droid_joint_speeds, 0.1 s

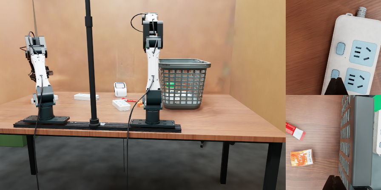R joints 5 110 127 -87 7 -4, 417 -232 289, 38 -9 -92, 12 -98 15, 0. L joints 35 131 114 -52 11 50, 457 511 102, 40 2 -92, -30 -94 -15, 0. Camera -954 -287 381, 97 8 -22, 9 -100 0

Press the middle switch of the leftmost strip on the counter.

[0.20, -0.14, -0.42, 0.19, 0.06, 0.12, 1.00, 0.02, 0.07, -0.10, 0.06, 0.04, 0.05, 1.00]
